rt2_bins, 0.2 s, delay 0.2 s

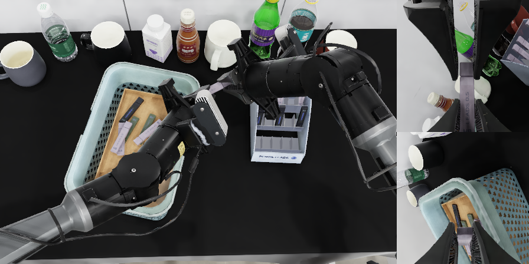R 345 -76 276, 42 51 -75, -59 -47 -66, 13. L 331 -36 261, 80 -50 -34, -57 -46 -68, 12. Camera -5 4 856, 40 -3 -91, -6 -100 1

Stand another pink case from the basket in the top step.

0 128 128 128 128 128 128 235 128 128 128 128 128 128 162
